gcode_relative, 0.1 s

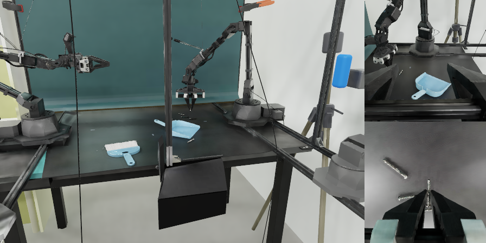R 187 -228 45, 0 0 -100, -24 -97 0, 3. L 0 179 309, 1 -100 0, -100 -1 3, 65. Camera -1128 133 425, 92 -22 -32, -23 -97 0

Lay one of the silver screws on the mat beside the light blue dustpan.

T1 G91 G1 X-2.2 Y14.1 Z0.0 A0.1 B-0.3 C0.6 S1.1
